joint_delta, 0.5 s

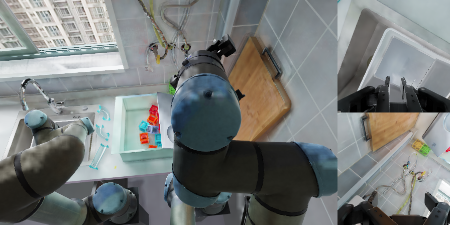R joints 82 -140 86 -96 -94 -40, 200 -124 921, 84 -18 -51, -18 79 -58, 88. L joints 114 -87 134 -149 -88 -1, 343 518 276, 16 12 -98, -43 90 4, 22. Camera -171 -22 1266, 54 -3 -84, -9 -100 -2

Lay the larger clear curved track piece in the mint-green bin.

L234492460727581071499
